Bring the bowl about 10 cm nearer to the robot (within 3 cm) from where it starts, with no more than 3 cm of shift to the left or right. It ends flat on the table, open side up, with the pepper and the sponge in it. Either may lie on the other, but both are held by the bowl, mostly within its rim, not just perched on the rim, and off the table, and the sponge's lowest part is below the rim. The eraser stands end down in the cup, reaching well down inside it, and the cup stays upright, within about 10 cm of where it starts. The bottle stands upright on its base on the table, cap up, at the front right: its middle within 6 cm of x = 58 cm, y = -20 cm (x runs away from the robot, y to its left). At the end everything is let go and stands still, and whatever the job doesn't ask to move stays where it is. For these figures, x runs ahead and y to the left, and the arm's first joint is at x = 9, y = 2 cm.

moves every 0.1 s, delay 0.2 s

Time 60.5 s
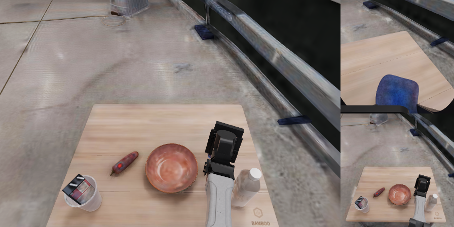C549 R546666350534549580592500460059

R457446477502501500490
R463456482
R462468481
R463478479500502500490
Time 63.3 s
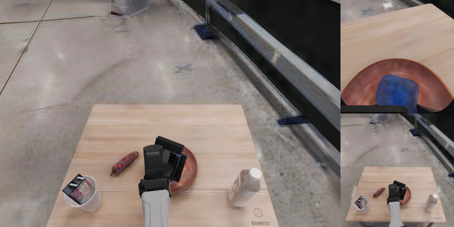C549 R496673333535559573590500457059

R502511501
R501510500
R501508500
R502506499
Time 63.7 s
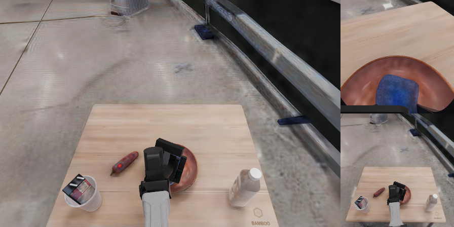C549 R496676333535559573590500457059

R502503500
R502502500
R501502500
R502502499
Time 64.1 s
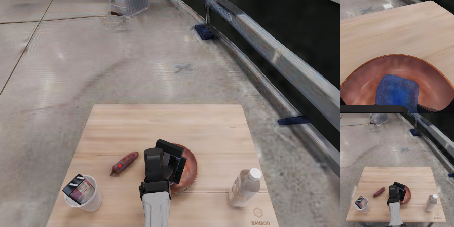C549 R496677333535559573590500457059

R502503499
R502503499
R501503499
R502503499
R502503499
R502503499
R502503499
R502503499
R502503499
R501503499
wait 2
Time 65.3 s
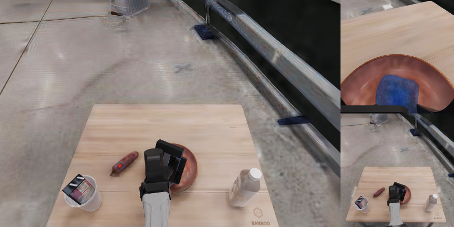C549 R496678333535558573590500456059

hold
hold
hold
hold
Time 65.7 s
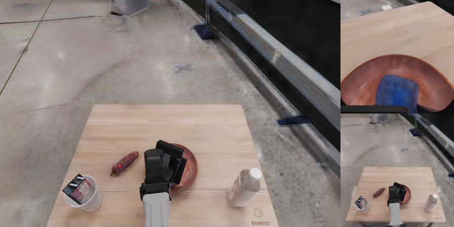C549 R496678333536558573590501456059

R499500499499499500516
R500500500499499500516
R500500500500499500516
hold
